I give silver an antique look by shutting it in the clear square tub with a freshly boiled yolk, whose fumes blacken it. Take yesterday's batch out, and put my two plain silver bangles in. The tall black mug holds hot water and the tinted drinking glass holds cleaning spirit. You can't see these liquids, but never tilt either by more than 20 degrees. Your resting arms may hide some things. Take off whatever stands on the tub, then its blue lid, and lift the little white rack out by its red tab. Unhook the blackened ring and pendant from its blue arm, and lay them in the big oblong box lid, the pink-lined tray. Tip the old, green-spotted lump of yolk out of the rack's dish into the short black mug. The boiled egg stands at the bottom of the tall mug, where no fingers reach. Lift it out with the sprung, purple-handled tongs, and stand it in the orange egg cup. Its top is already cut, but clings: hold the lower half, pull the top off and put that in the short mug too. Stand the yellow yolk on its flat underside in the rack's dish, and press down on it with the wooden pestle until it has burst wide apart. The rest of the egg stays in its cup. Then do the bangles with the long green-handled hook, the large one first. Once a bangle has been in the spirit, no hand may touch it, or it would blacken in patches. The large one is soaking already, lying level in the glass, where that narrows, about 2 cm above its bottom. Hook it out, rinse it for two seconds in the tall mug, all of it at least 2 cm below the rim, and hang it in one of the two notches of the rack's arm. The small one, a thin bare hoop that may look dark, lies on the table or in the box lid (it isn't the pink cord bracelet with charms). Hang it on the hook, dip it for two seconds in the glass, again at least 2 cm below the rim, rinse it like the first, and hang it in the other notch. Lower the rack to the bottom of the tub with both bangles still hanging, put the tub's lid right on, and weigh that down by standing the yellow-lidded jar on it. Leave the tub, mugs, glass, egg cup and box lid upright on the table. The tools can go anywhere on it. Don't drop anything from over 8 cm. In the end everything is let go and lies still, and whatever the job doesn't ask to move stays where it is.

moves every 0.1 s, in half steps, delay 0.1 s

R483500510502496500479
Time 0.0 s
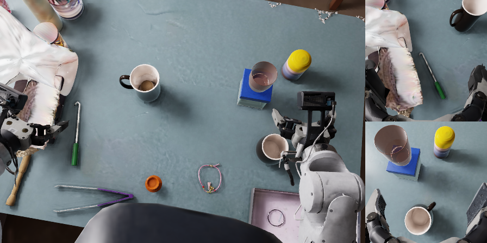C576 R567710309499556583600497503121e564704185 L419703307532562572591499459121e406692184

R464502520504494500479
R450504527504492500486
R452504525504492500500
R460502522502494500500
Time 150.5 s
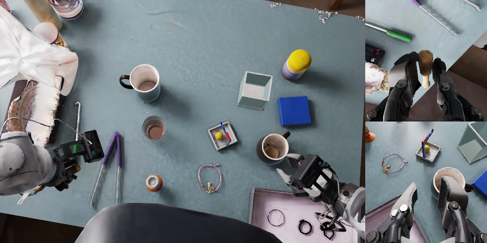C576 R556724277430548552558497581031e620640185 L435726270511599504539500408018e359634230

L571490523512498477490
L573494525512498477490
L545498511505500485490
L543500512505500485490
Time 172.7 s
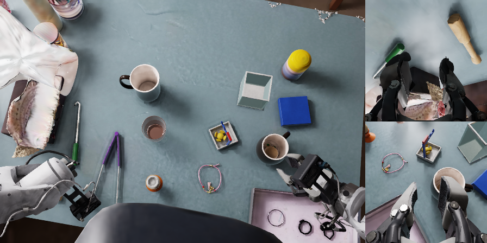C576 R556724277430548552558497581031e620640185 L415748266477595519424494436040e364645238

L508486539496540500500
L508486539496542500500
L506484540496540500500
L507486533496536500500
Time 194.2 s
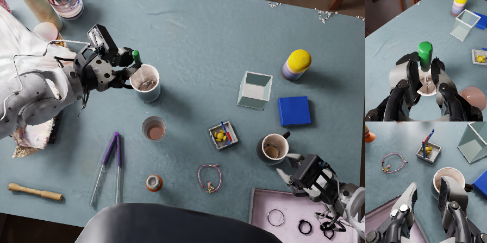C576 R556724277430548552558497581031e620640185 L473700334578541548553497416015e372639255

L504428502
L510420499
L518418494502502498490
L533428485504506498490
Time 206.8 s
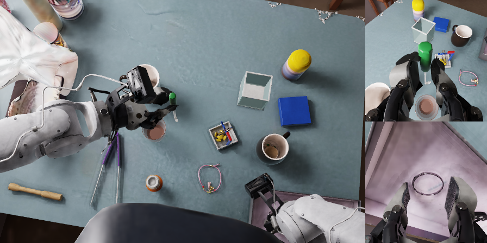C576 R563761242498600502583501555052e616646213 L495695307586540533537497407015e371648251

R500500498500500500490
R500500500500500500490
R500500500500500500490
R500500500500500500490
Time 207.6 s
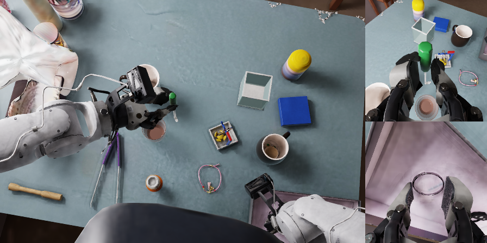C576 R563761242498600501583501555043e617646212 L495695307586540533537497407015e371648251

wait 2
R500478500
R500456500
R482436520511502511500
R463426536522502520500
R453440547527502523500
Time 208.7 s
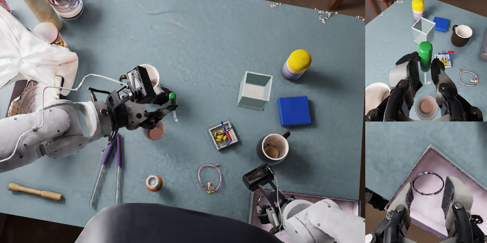C576 R551744253480596522584505554043e619642202 L495695307586540533537497407015e371648251

R457492535516500516500
R457496536518502516500
R448498545520502520500e493524515
R455500537516500516500e493524513
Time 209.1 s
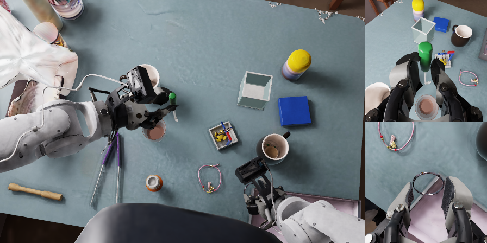C576 R541742261468588535583509555043e619644204 L495695307586540533537497407015e371648251

R455500537518502516500
R448498543522502520500
R453500535518500516500
R455500535516500516500
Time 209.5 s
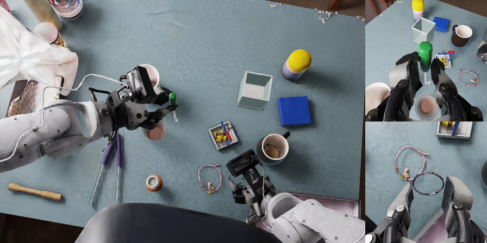C576 R530742271457577548582512555043e616650209 L495695307586540533537497407015e371648251

R448496543520502520500
R454498539518502516500
R453498537516500516500
R448494545520500520500
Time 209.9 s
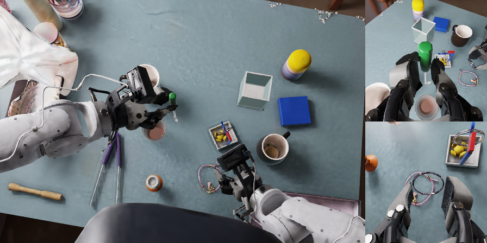C576 R520740279449563558581515556043e613655214 L495695307586540533537497407015e371648251

R456496539518500516500e480540516
R455498535516502516500e477544514
R448494543520502520500
R452494537518500518500
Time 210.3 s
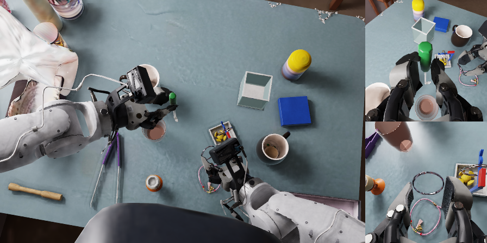C576 R510738288442547566580518558043e609663218 L495695307586540533537497407015e371648251

R457494535516502516500
R459494536516502516500
R461494532516500514500
R472496525511500509500
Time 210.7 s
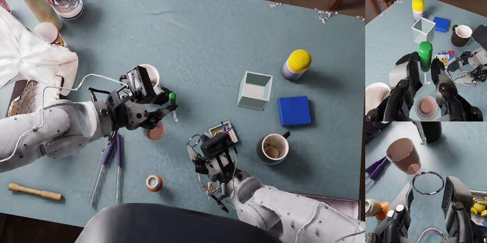C576 R503737294438534571578520559043e604669222 L495695307586540533537497407015e371648251

R476496521509502507500
R480494518509502509500
R484496516507500507500
R487498513505500506500
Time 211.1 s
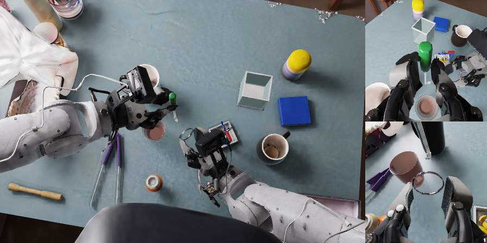C576 R498736298436525573577521560043e599673224 L495695307586540533537497407015e371648251

R487496513504500504500e490516497
R489496509504500504500
R491496509505500506500
R489496511505500506500
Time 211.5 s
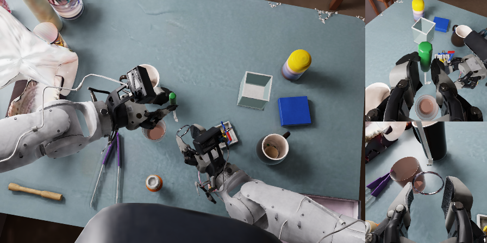C576 R496735300436521574577521561043e598675224 L495695307586540533537497407015e371648251

R493498509
R496498504
hold
hold
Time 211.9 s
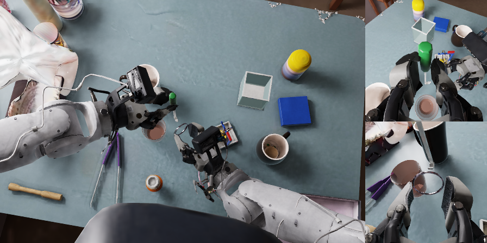C576 R495735301436519574576521561043e596677225 L495695307586540533537497407015e371648251

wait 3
L507502489
L512504477
L517502466
L513502471
L510500481
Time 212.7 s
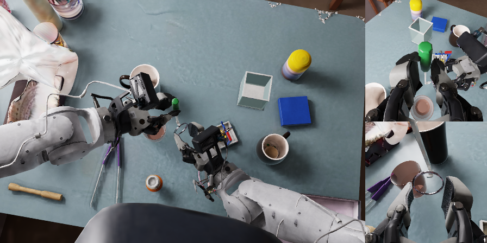C576 R495735301436519574576521561043e596677225 L497696303586540533538497407015e371649251

L505494487
L503484492
L502478496
L502474500
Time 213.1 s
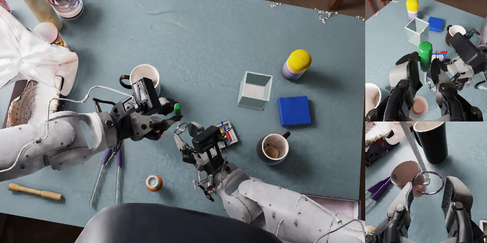C576 R495735301436519574576521561043e596677225 L498695301586540533537496407015e371649250

L502484500
L500492500
L500496500
L500496500
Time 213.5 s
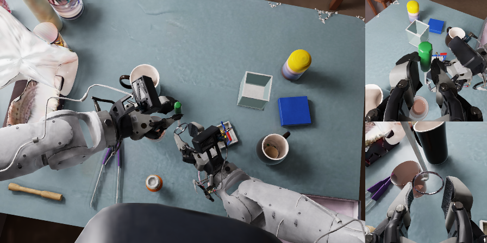C576 R495735301436519574576521561043e596677225 L498692301586540533537497407015e371648250

L500496500
L500496500
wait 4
R500500500500500500519
R500500500500500500519
R500500500500500500514
hold
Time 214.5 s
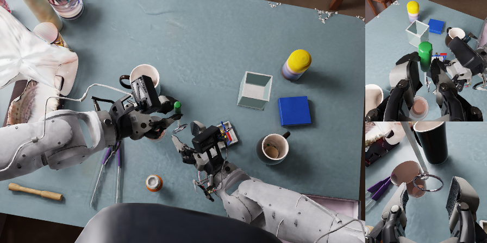C576 R495735301436519574576521561060e596676225 L498692301586540533537497407015e371648250

hold
hold
R514494482
R527490467 L500498502
R543476464499498494500 L496496504
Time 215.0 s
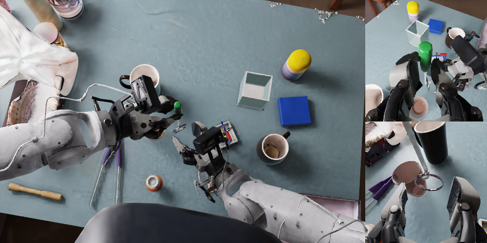C576 R497734299435518574576521561061e599674223 L498692301586540533537496407015e371647250

R547460467499494490500 L493492507
R542454480501494490500 L491494509500502502490
R550464481499492490500 L489486507500504502490
R560474478499490488500 L486478505500506500490
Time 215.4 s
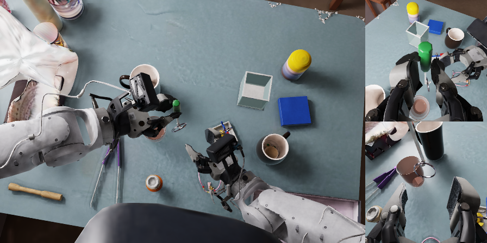C576 R505727294434523571575517564061e607667218 L497690301586540531536496407015e370646250

R572478481498490484500 L484474506502508500490
R547486487499494490500 L488484505
R549492489501496492500e522474458 L486480503500504502490
R558498478499492490500e523470447 L486472497500508502490
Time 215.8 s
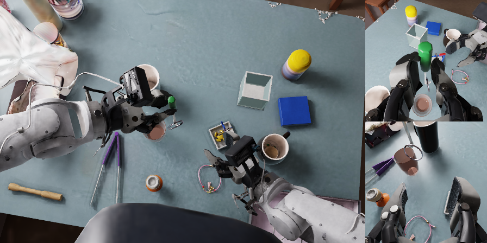C576 R516723289431528566571511570061e614657209 L494686301588540527531496405015e368643248

R578502478499492486500 L484464500502510500490
R553500487499496490500 L488476499500508500490
R553498489499496490500 L490482501500504500490
R558498480499492488500 L490482499500504500490
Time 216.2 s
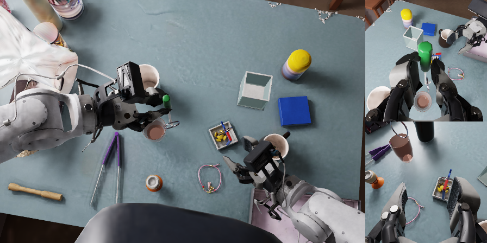C576 R528724286429534562568507573061e618651200 L492680300589539521525496403015e367640247

R578502480499492486500 L490480499502506502490
R553502487499496490500 L494486499
R557502488499496490500 L496492500
R556500482499492490500 L498496498498502500490
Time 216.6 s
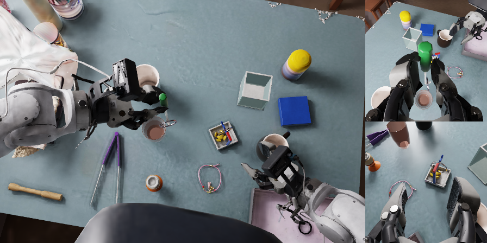C576 R539724282428540557563503577061e619646193 L491677300590540519522497403015e366639246

R565502487499496488500
R553500491499496490500 L496498504
R536498494501498494500 L496500502
R530498497501498494500
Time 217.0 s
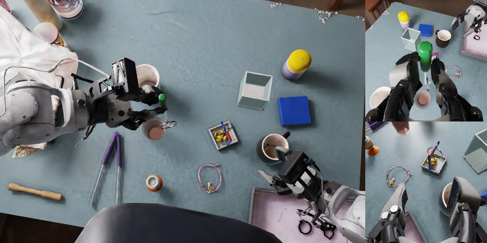C576 R549724279429545555561499579061e620643188 L490676299590540518521496402015e366639246

R525498493
R528498497499498494500
R522500496
R518498498
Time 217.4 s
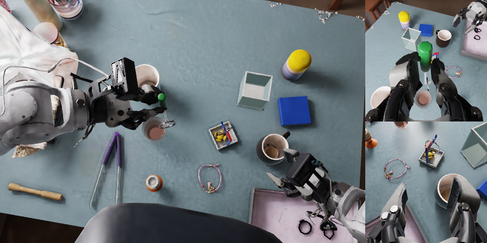C576 R553724278429547553559498581061e620641186 L490676299590540518521496402015e366639245

R516498498500500498500
R514498499500498496500
R514498499
R516500498
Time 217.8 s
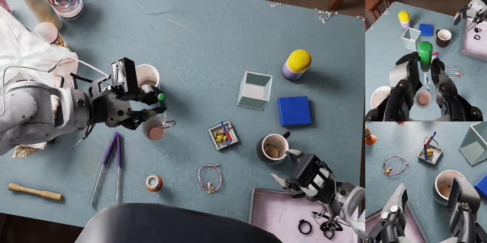C576 R555724277429548552558497581061e620641185 L490676299590540518521496402015e366639245

R512500499
R506500499
hold
hold
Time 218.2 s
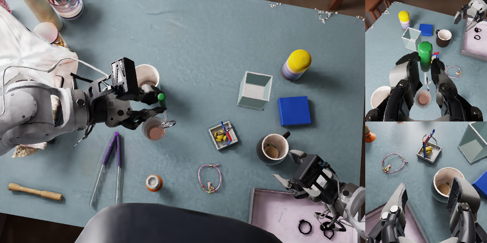C576 R556724277430548552558497581061e620640184 L490676300590540518522496402015e366639245

hold
L498502500
L496504500
L490512501
L484518502
L474528503
L468536505
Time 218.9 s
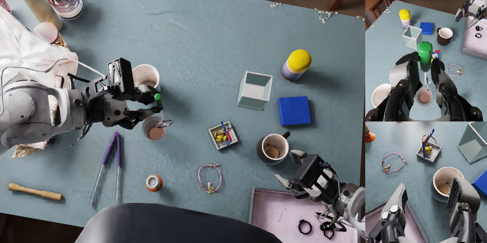C576 R557724277430548552558497581061e620640184 L487679300590540518521497402015e365639244

L468548503
L470554503
L478562500
L484568502
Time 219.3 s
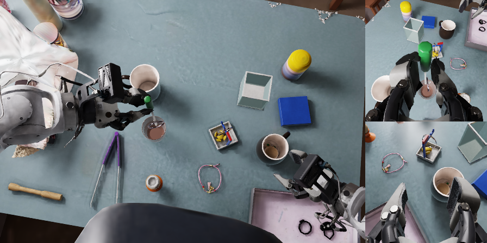C576 R557724277430548552558497581061e620640184 L481689302590540519522498402015e365640243

L494570497
L498570496
L500560496
L500550498
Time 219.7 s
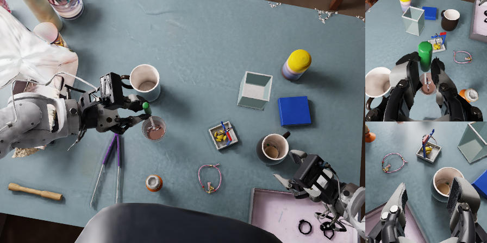C576 R557724277430548552558497581061e620640184 L480702302590540519521497402015e366644245

L502534498e506526499
L502524498e504522498
L502512498
L502506496
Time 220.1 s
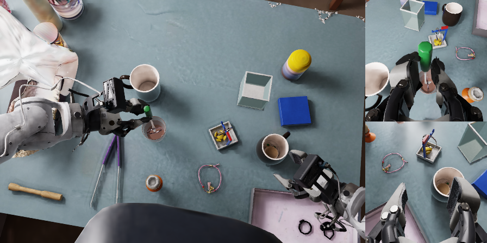C576 R557724277430548552558497581061e620640184 L480707302590540519522497402015e368648245

L504500498
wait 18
L500498500
L500492500
L500486500
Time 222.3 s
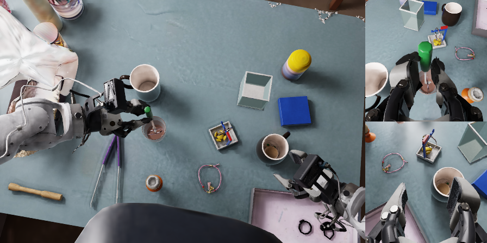C576 R557724277430548552558497581061e620640184 L480707301590540518521496402015e367648245

L498470500
L498456500
L500438504
L503428508
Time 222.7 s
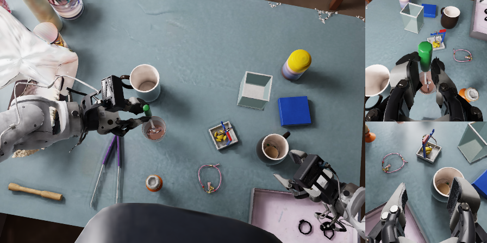C576 R557724277430548552558497581061e620640184 L480699301590540518522496402015e366645244

L502422520504496500490
L503422528504492500490
L505426548502484500490
L506430562502480500490
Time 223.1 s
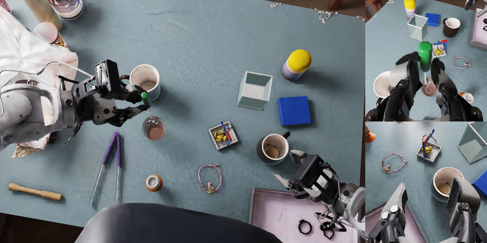C576 R557724277430548552558497581061e620640184 L481685307588540524528496404015e365641243

L508436576502478500490
L510442581502476500490
L509454571502478500490e516518522
L507466552502484500490e514518517
